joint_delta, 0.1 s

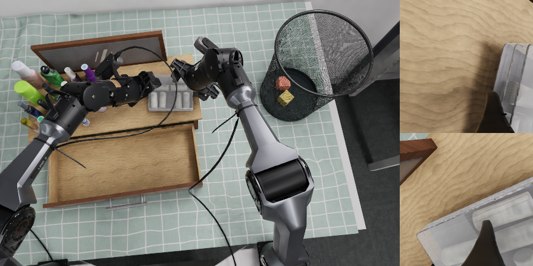R joints 14 118 -105 21 61 42, 465 -102 143, 24 36 -90, -51 -74 -44, 59. L joints -29 117 -99 -25 39 -34, 460 -7 156, 41 -52 -75, 19 -76 63, 44. Camera 124 -103 842, 28 -3 -96, -9 -100 1

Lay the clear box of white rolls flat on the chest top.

R481499492479506496500 L516499509514525504499
